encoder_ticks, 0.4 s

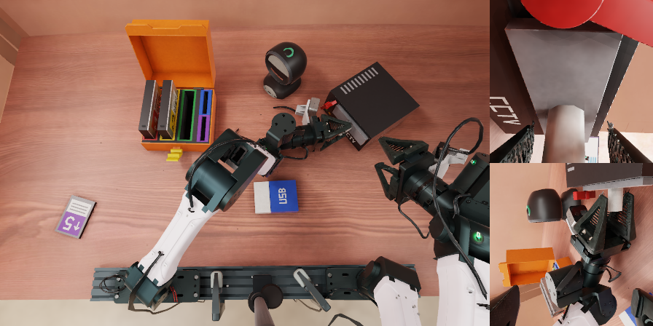R joints -24 45 35 -33 -41 58, 257 -247 212, 78 37 -51, -46 -22 -86, 72. L joints -41 151 82 69 42 -90, 379 -223 68, 14 -99 1, -1 1 100, 50. Camera 58 28 787, 31 1 -95, -1 -100 -2
1778,2557,2449,1672,1578,2714,72,1582,3771,2985,2835,2520,1026,50

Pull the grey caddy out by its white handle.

1778,2557,2449,1672,1578,2714,72,1582,3769,2983,2832,2512,1028,50
